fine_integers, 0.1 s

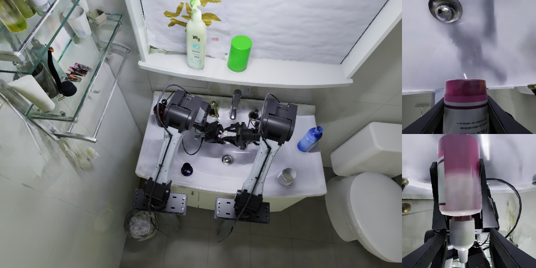R 348 -87 89, 16 90 -41, -99 17 -1, 48. L 356 -80 23, -9 -77 -63, 99 -14 3, 41. Camera -174 -3 1031, 48 3 -88, 10 -100 2
34794,-8670,8939,-13622,16031,8737,4835,35602,-8013,2300,18276,15635,-8361,4130

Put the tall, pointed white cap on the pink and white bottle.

33882,-10505,9797,-13963,15916,8722,4870,35600,-8012,2297,18292,15623,-8344,1849
